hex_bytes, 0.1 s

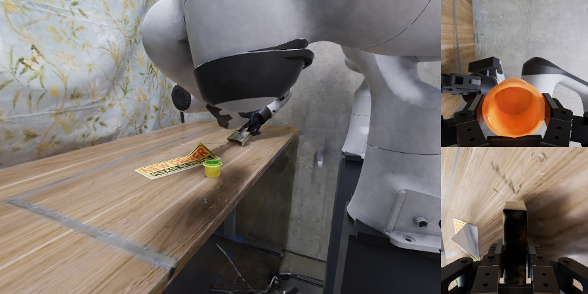R 100 208 1048, -67 54 -50, 43 84 33, 19. L 35 44 929, 42 4 91, 1 -100 4, 54. Camera 254, 0 25 97, 100 0 0

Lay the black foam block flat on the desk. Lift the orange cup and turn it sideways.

800800800800800800FFF8048047FB8097F27FBD60
